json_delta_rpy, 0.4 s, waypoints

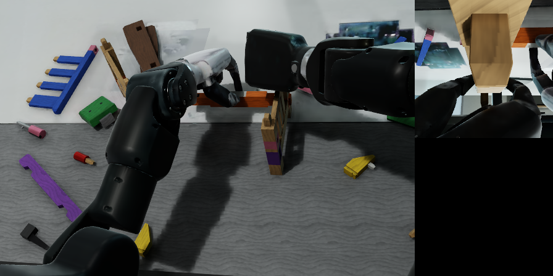R 572 -73 93, 71 -2 -71, 3 100 -1, 18, tips 3 92 172, 5 134 184, -7 91 119, -28 92 121, -46 95 119. L 571 -1 45, 5 -44 -90, 100 0 5, 11, tips 14 109 162, 16 146 169, 22 103 108, 41 105 108, 58 110 105. Camera -27 -184 720, 58 25 -77, 16 -97 -19

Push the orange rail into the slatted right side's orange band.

{"right": {"position": {"x": -1.0, "y": 1.9, "z": 0.0}, "rotation": {"roll": 0.4, "pitch": 0.5, "yaw": 0.6}, "grip": 0.00, "thumb": {"thumb_x": 0.3, "thumb_y": -0.6, "thumb_z": 0.2}, "index": {"index_x": 0.0, "index_y": -0.7, "index_z": -0.2}}, "left": {"position": {"x": 1.2, "y": -2.6, "z": 0.0}, "rotation": {"roll": 0.0, "pitch": -0.1, "yaw": 0.2}, "grip": 0.00, "thumb": {"thumb_x": 0.0, "thumb_y": -0.6, "thumb_z": 0.2}}}
